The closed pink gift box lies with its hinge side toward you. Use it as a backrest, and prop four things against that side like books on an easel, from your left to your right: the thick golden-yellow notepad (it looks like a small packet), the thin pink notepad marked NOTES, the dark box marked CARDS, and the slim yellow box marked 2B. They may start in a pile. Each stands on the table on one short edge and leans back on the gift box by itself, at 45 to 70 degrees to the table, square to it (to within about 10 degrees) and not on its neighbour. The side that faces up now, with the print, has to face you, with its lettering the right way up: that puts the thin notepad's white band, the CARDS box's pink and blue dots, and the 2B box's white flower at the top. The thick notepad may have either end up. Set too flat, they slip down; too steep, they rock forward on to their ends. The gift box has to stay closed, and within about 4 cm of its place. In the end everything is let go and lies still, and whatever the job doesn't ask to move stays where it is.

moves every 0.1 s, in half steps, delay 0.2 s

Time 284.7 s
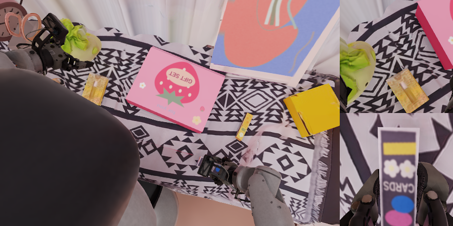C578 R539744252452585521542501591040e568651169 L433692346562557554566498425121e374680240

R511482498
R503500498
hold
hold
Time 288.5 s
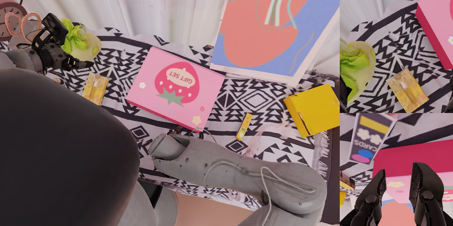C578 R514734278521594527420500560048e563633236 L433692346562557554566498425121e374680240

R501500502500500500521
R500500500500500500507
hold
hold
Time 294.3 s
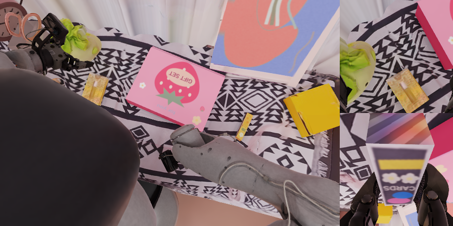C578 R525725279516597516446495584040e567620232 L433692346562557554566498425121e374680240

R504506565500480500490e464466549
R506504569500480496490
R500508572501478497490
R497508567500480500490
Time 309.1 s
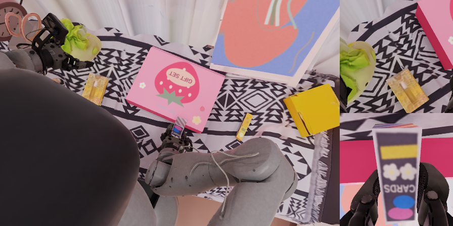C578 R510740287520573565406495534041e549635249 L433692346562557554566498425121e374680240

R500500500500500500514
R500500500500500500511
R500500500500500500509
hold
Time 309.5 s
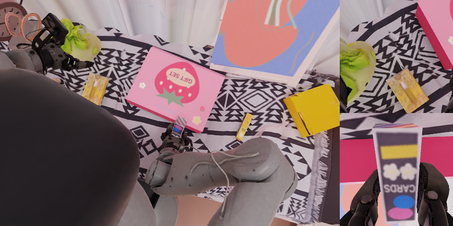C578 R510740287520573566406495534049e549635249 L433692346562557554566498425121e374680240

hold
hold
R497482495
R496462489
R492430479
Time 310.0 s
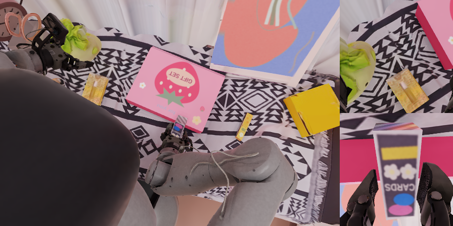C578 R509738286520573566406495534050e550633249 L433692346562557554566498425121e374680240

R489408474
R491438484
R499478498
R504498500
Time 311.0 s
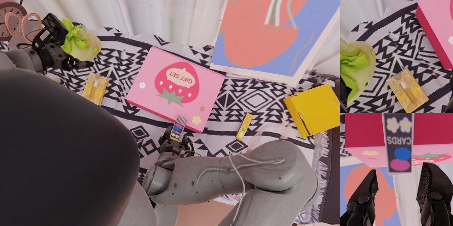C578 R513722281518579559407495536050e557618244 L433692346562557554566498425121e374680240

R581486508483508503500
R582496510484508505500
R581504511485506506500
R582510510484508505500
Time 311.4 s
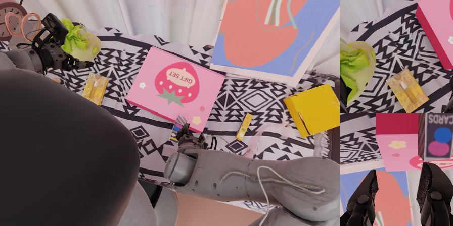C578 R526721282517586548408496539050e561605237 L433692346562557554566498425121e374680240

R581512511483506503500
R577514513484504505500
R580516513484506505500
R580518513484506505500
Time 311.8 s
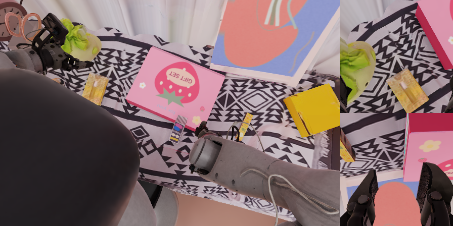C578 R540724283514592536409497542050e563599233 L433692346562557554566498425121e374680240

R576520515484504505500
R574520515484502505500
R571526514482502506500
R570530512481502507500
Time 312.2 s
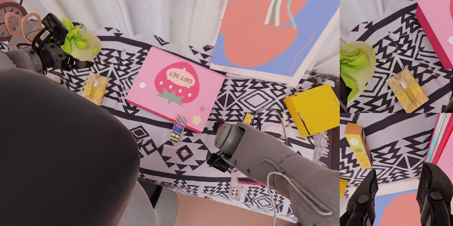C578 R555728285510596524411498545050e562599233 L433692346562557554566498425121e374680240

R564530514482502506500
R543522510489502502500
R531522505492500502500
R523524503491500505500
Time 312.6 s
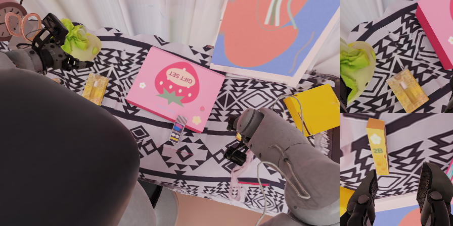C578 R567733287507599513412500547050e561603236 L433692346562557554566498425121e374680240

R525524504492502502500
R518522503492500502500
R514518501494500501500
R513514502497500502500
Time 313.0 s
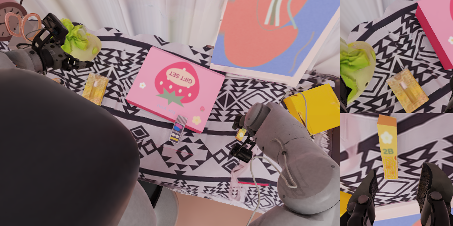C578 R572738288504600507412500547050e561609239 L433692346562557554566498425121e374680240

R507512500
R507510500497500502500
R506510499
R507510500496500500500
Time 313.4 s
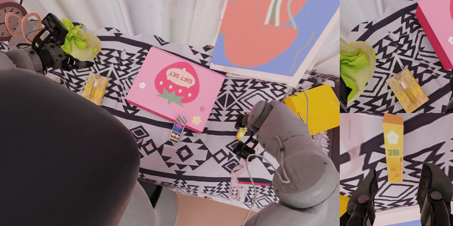C578 R573739288503600505412500547050e561611240 L433692346562557554566498425121e374680240

R506510499
R503506501
hold
hold
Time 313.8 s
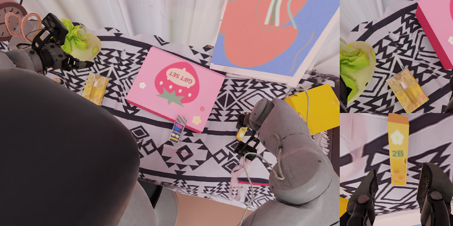C578 R575740289503600504412501547050e560614241 L433692346562557554566498425121e374680240

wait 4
R502520503
R504540507
R499548503
R497544499
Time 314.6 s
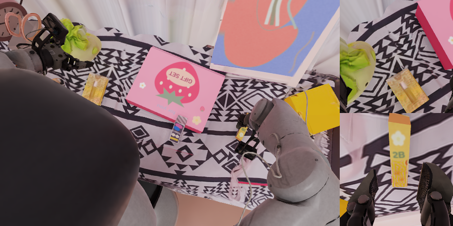C578 R576744289503600504412501547050e560617242 L433692346562557554566498425121e374680240

R498534501
R498526501
R498512504501500502460
R498504504501500502460
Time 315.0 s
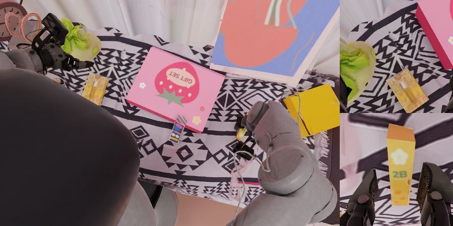C578 R575751289503600503412501547050e559623243 L433692346562557554566498425121e374680240

R499500503500502500463
R498500501500502500475
R498500501500500500476
R498500501500500500476
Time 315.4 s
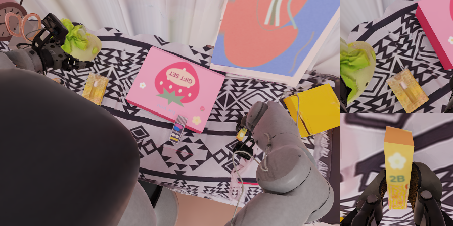C578 R575752289502600503412500547025e559623243 L433692346562557554566498425121e374680240

R500484500
R500470500
R504440502
R505418501
R508440505
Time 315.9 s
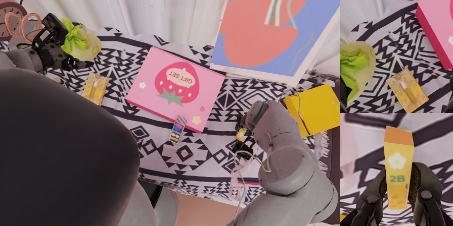C578 R574747289502600503412500547025e559620242 L433692346562557554566498425121e374680240

R509476504e509484488
R505498497e507502491
hold
hold
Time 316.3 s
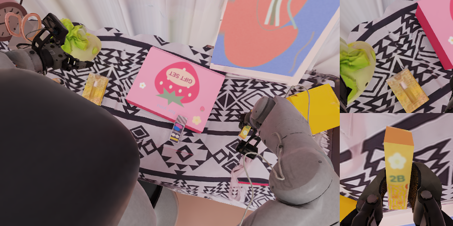C578 R575739290502600503412500547025e560613241 L433692346562557554566498425121e374680240

hold
R494492497495516503490
R485482495490532506490
R481478499491536508490
R483478503492534507490
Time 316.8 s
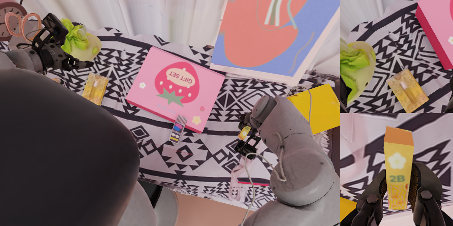C578 R573738288500600499418501557025e561613240 L433692346562557554566498425121e374680240

R484482500493536509490
R481482499493536509490
R483484498494536510490
R481486499494536510490
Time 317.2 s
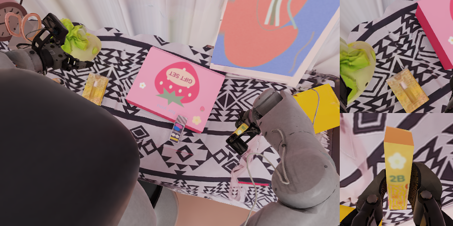C578 R569735287493600493436501576025e561613239 L433692346562557554566498425121e374680240

R483488498494538510490
R480490498495536512490
R482492497495536512490
R481494495495536512490
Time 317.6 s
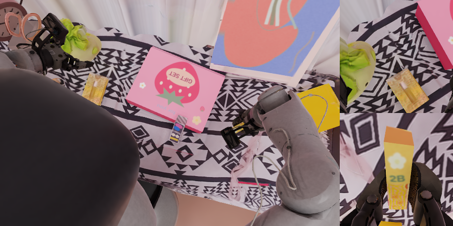C578 R564732286482598492461500592025e564613237 L433692346562557554566498425121e374680240

R479494496497536511490
R478494494498538513490
R478496494498538513490
R480496493498536513490
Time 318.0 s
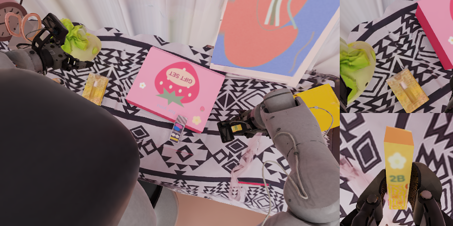C578 R560731286472596496487500599025e567614232 L433692346562557554566498425121e374680240

R477496493501536513490
R477496493501536513490
R477494493503536512490e514490473
R476492495503536512490e512486472
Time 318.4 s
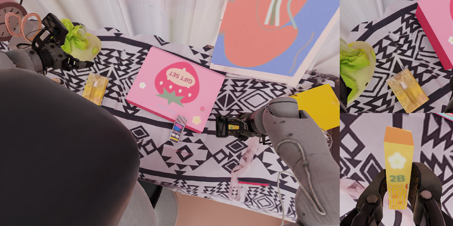C578 R556731284464593503510501599025e570615227 L433692346562557554566498425121e374680240

R479494492503536512490
R478494494504536511490
R477494493504536511490
R476492495507536512490
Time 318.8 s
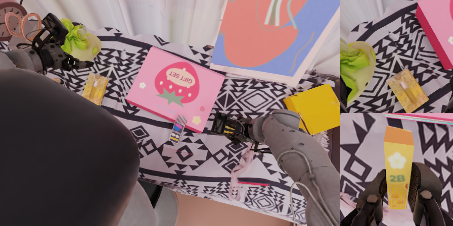C578 R550729283458589518539500592025e573614219 L433692346562557554566498425121e374680240

R477492493507538512490
R476492491507538512490
R474490492508536509490
R474490495508536509490
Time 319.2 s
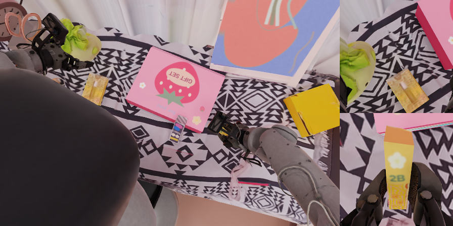C578 R546728283457584532560500580025e576614211 L433692346562557554566498425121e374680240

R472490496509536511490e513522439
R473492493511536510490e512528437
R470492492511538510490
R470494492511536510490
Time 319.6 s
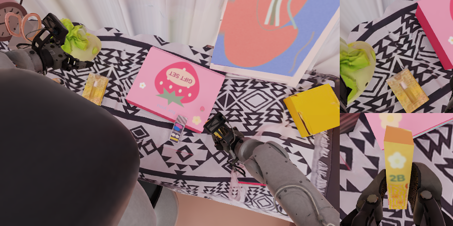C578 R540727282464578551581499559025e578618200 L433692346562557554566498425121e374680240

R470494492512536509490
R470494492511536507490
R467496491511536507490
R468498493513534506490e498540480
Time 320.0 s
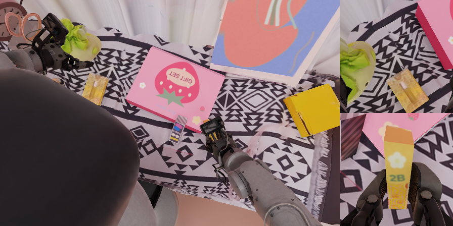C578 R536725282475573564592499538025e579622194 L433692346562557554566498425121e374680240

R469502490511534507490e497548488
R469504490511536507490
R470508492512534505490
R467512491513534502490
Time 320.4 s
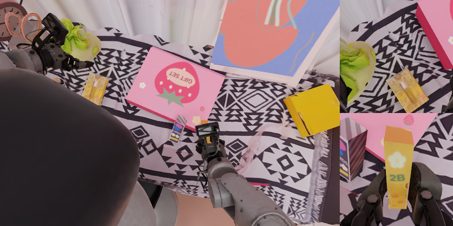C578 R532725281494564577600499509025e578632192 L433692346562557554566498425121e374680240

R470518492513534502490
R467522491511532503490
R474528492510534501490
R476528495510530501490
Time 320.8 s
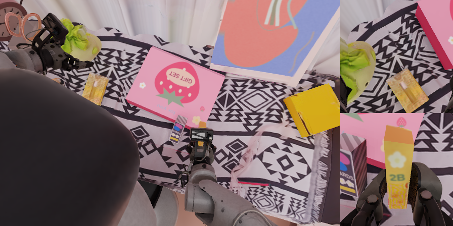C578 R529727281515556582599498483025e575645197 L433692346562557554566498425121e374680240

R481524495505520501490
R488516500502514496490
R493506509506510494490e481510567
R492508510507506496490
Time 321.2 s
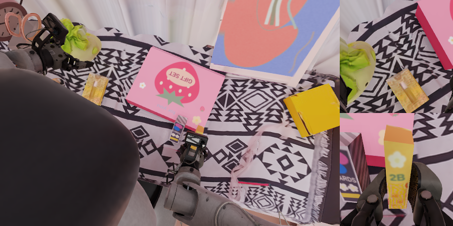C578 R527731279528553580595500467025e570654204 L433692346562557554566498425121e374680240

R494514501503508498490
R496514500503510498490
R494510501504510500490
R496510500502508499490
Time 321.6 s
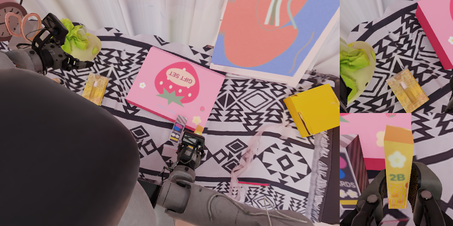C578 R526733280533550580593499462025e567657210 L433692346562557554566498425121e374680240

R497506499
hold
hold
hold
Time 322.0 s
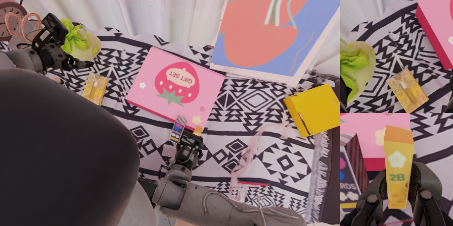C578 R526734280536549579591499459025e565659211 L433692346562557554566498425121e374680240

R501504502
R503508505
R500508504
R500508504
R500508504
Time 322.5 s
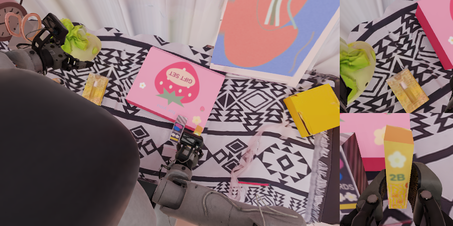C578 R526736280536549579591499459025e565660211 L433692346562557554566498425121e374680240

R501506502
R498506501
R499510503
R499510503
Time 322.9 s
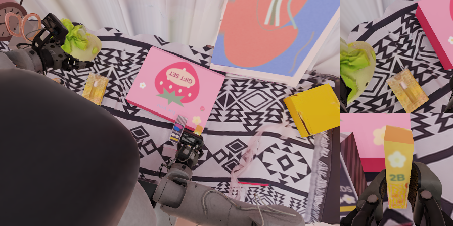C578 R526737281537549579591499459025e564660212 L433692346562557554566498425121e374680240

R498510501
R497510499
R499510498
R500510500
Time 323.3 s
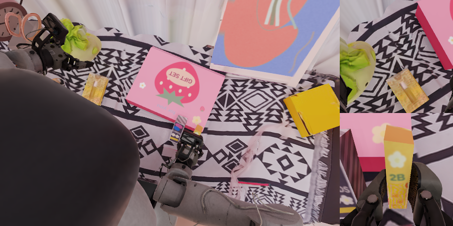C578 R526739281537549579591499459025e564661212 L433692346562557554566498425121e374680240

R498510501
R498512501
R500500500
R500500500500500500490
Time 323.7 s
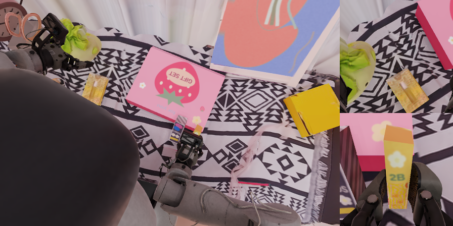C578 R526740282536547580591499459025e563661213 L433692346562557554566498425121e374680240

hold
hold
R500500500500500500514
R500500500500500500514
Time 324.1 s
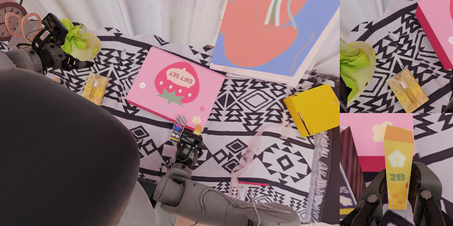C578 R526740282536548580591499459025e563661213 L433692346562557554566498425121e374680240

R500500500500500500512
hold
hold
hold
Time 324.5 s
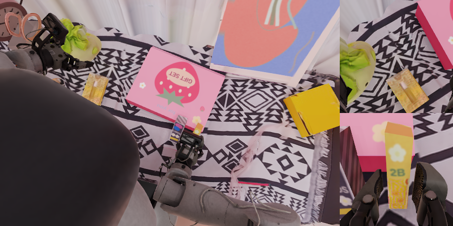C578 R526740282536548580591499459037e563661212 L433692346562557554566498425121e374680240

hold
R496484493
R493466483
R488436468
R485416458
R487442478
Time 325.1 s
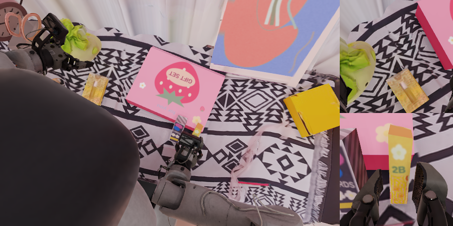C578 R525733278537548580591499458037e565660211 L433692346562557554566498425121e374680240

R497478495
hold
hold
hold
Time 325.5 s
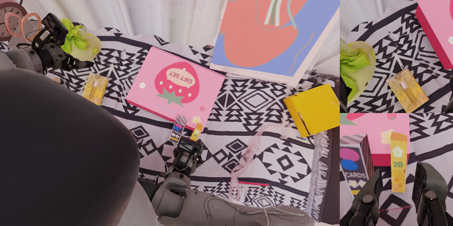C578 R523726275535548580592500460037e567655212 L433692346562557554566498425121e373679241

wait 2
R500500500500500500500 L501484495494514506500
L502466492491530512500
L498464497492534518500
L499476494492532518500
L501488490492534518500e415434585
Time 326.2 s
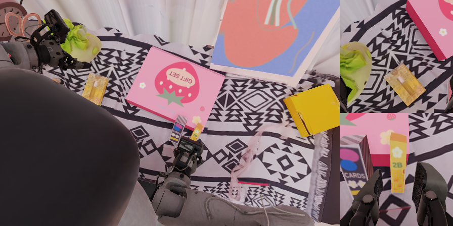C578 R524726275535548580592500460037e568655212 L434688344566565539553497415121e365676251

L503494489493534520500e413418584
L500506484493534523500
L501510481493534523500
L502510483494534522500e458416574
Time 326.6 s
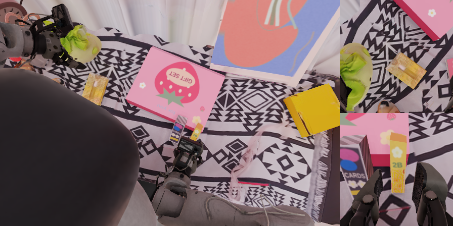C578 R524726275535548580592500460037e568655212 L434686340563576517529498404121e350661270

L504512484497534523500e459402575
L501520481496534525500
L501520481497534523500
L500520484499534522495
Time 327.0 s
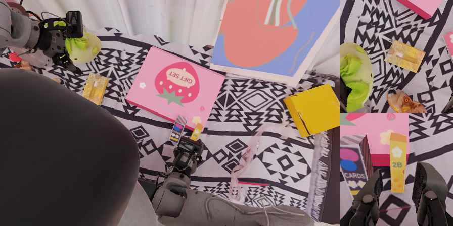C578 R524726275535548580592500460037e568655212 L435688337554584502508498400121e345648282

L500522484502534522495e499402566
L500524484503534521495e507408563
L492528486504534523500
L496530486505534520500
